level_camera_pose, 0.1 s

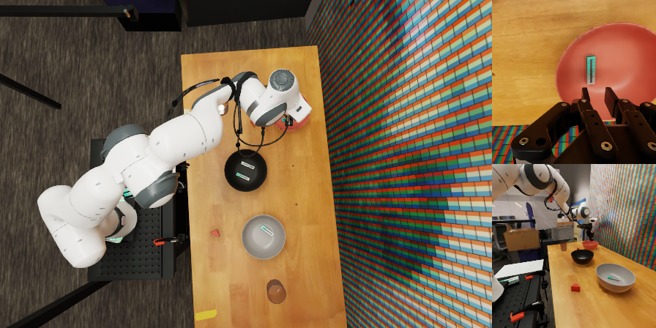R 177 1141 321, 21 98 -1, 1 1 100, 27. Camera 1246, 1 99 11, 100 -1 0
R544785330521598499501501600027

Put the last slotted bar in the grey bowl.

R546787330521598500499501600027
